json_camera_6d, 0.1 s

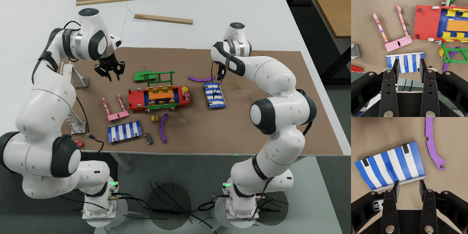R 261 -243 1253, -6 50 86, 15 -85 51, 39. L -297 -188 1020, 0 51 86, 99 -14 8, 36. Camera 1126, 2 -46 -89
{"right": {"position": [0.261, -0.243, 1.253], "rotation": [-0.987, -0.158, 0.027, 0.150, -0.850, 0.506], "gripper": 0.039}, "left": {"position": [-0.297, -0.188, 1.020], "rotation": [-0.162, -0.850, 0.501, 0.987, -0.140, 0.081], "gripper": 0.036}}

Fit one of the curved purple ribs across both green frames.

{"right": {"position": [0.235, -0.257, 1.285], "rotation": [-0.997, -0.072, -0.018, 0.054, -0.871, 0.487], "gripper": 0.045}, "left": {"position": [-0.317, -0.186, 1.018], "rotation": [-0.144, -0.882, 0.450, 0.989, -0.121, 0.080], "gripper": 0.036}}
